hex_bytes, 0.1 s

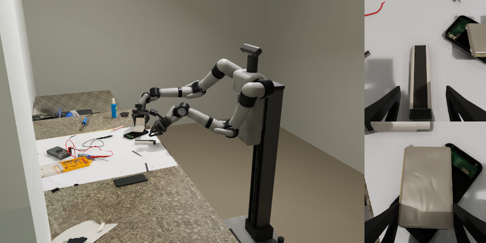R -260 754 1999, -2 74 -67, -100 0 3, 60. L -176 741 1836, -78 63 3, 4 0 100, 52. Base. Camera 807, 0 34 94, 100 0 0

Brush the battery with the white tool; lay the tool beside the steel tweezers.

80080080080080080073B75A7C787E8287ED81D6C2800800800
